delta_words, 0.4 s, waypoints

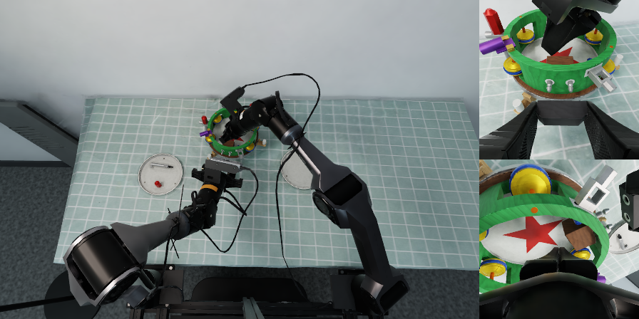R -38 738 402, -48 86 16, -63 -21 -75, 0. L -49 745 301, 20 52 83, 97 -1 -23, 45. Camera 851, 0 92 39, 100 0 0

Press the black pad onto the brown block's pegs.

R right 1 down 5 near 1 tipaway 0 L right 0 tipaway 0 close 45
